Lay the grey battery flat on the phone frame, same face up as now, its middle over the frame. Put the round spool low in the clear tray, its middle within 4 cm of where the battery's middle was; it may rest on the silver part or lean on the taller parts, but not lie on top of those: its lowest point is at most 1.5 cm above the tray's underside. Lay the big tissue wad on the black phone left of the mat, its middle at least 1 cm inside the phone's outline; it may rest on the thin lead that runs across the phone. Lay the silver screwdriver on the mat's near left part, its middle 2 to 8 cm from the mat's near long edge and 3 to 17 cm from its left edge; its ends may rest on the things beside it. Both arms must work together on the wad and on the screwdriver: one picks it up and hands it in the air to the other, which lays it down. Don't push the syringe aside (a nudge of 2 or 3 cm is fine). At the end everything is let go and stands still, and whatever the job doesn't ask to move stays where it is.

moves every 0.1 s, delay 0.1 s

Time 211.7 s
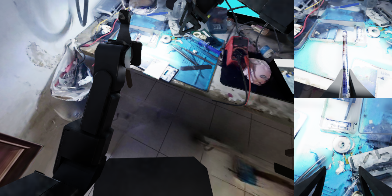C560 R533584375447584509514498599057e592530308 L488583346512553584599498486010e451606254

R489517500 L504507504499484497491
R497514499 L505511504498484497491
R501512498 L503511505498484498491e520498505
R503512498 L502511505498484497491e515496509
R503512497 L501508507499484500491
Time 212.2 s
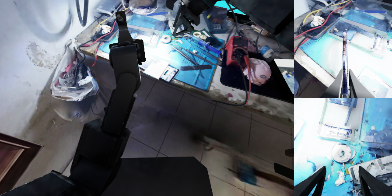C560 R529585375447584509514498599057e589531309 L484586348486553584598494520010e461606255

R504511497 L502503509500484499491
R503511497 L506504508500486497491e519492516
R503508498 L503504506499490498491e502492517
R503504500 L501501507499492503491
R502501501e500501500 L498501505500494503491e497494512
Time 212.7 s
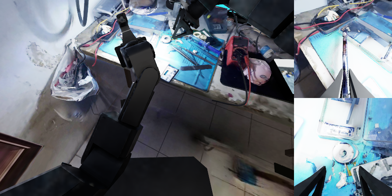C560 R529588375447584508514500599057e589532309 L483586350467552579590490543010e467604260

L502505505499494500491
Re500500500 L502501504500496501491e497494513
L500502504499494501491
L499500506501493502491
Re500500500 L501502504500495501491e500494511
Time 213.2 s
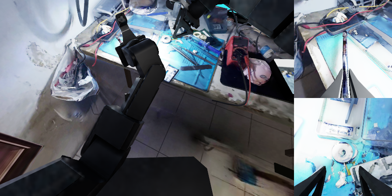C560 R529588375447584508515500599057e589532309 L481588352459552575584489553010e466601264

L502502503499494500491
L503496505501497502491
L503500503
L504501501
L504501501
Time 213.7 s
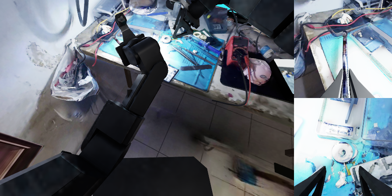C560 R529588375447584508515500599057e589532309 L480588352455552573581490558010e467600267

L503501501
L503501501
L504500501
L504499500
L502499500
hold
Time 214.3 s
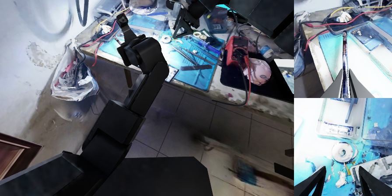C560 R529588375447584508515500599057e588532309 L481589352455553572581490558010e467600267

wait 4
R497503501500500499500 L500503501
R493505501500500498500 L500507503
R487508502500500497500 L501512503
R480509501499499496500 L501515502
R480510500499498497500 L501513501e491498505
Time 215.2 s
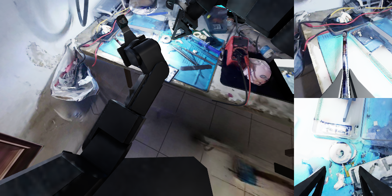C560 R527590376450586508516500599057e586532309 L481590354455552573580488558010e467600267

R483509501 L501511499e489498506
R490508502 L498505501499501503491
R494508501 L495504501
R494508500 L497504501
R493508499 L497504500
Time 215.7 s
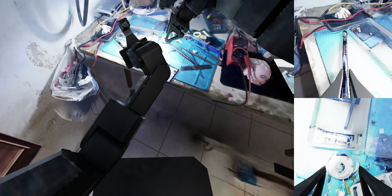C560 R522594377451587508515499599057e580533311 L483592353455553572581489558010e466599268

R494506499 L497503500499500501516
R495505499 L497503500499500501516
R497504499 L498502501500500501513e494498504
R497502499 Le495498504
R496502498 L500498501
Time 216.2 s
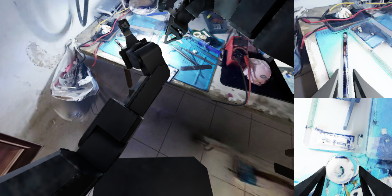C560 R522595377451587508516500599057e578534311 L482593354454552572581490558024e465599269

R496502498 L501495499
R496501498 L501488498501501500500
R496501498 L501482498502503500500
R496500499 L500479493504508502500
R496500499 L498480490505511505500
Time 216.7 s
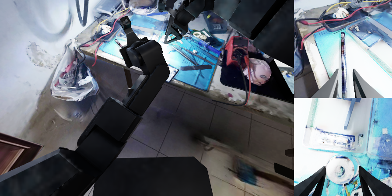C560 R522595377451587508516500599057e578534311 L483589353458552574585493553024e463599269

R497501499 L498488490504508503500e486507490
R497500499 L502495489502507501500e492508488
R497501499 L503499488500508501500
R497500499 L502494490502508501500
R498501499 L498494491502507502500
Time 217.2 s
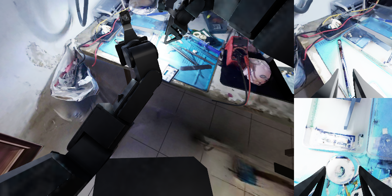C560 R522595377451587508516500599057e578534311 L483584350466546582592498540024e456601266

R498500499 L501498491501504501500e496506490
R498501499 L502498491501505501500e498506489
R498501499 L502499490500506500500
R498500499 L501495492501505499500
R498501499 L498496495
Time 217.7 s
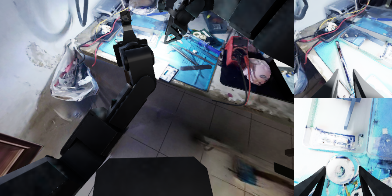C560 R522595377451587508516500599057e578534311 L483582348472544585595501531024e452602264

R498501499 L500500496
R498501499 L502501496
R498501499 L502501496
R498501499 L502501496
R498501499 L501502497
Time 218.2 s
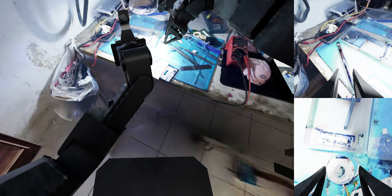C560 R522595377451587508516500599057e578534311 L483581347472543586595501530024e451602264

R498501499 L500501498
R498501499
R498501499
R498501499
R498501499
R498500499
R497499500
R495498499
R494497499
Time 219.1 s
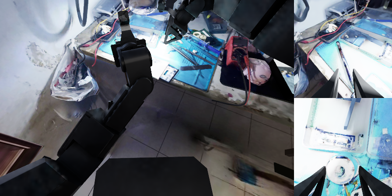C560 R522595377452587508516500599057e578534311 L483582347473543586595500530024e451602263

R494499498
R493499498
R493500498
R496501499
hold
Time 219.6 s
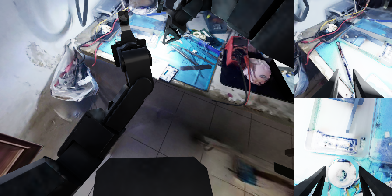C560 R520595376452587507514500599057e577534311 L483582347473543586595500530024e451602263

hold
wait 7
R501501499500501500495
R501501499500501500495
R500501498500500500494
R502500500500500500494
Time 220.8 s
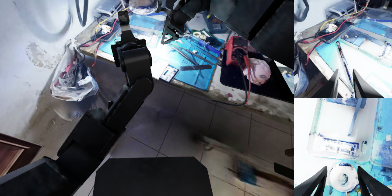C560 R518595376452587508514499599052e577534311 L483582347473543586595500530024e451602263

R503500500500500500494
R504500501500501500494
R504499501500501500494
R504500501500500500495
R504500501500500500495
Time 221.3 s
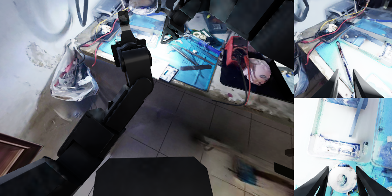C560 R518595375451587507514499599046e578534311 L483582347473543586595500530024e451602263

R504500502500501500507
R504499502
R505496501500501501500
R507494501500501503500
R507489500501501507500
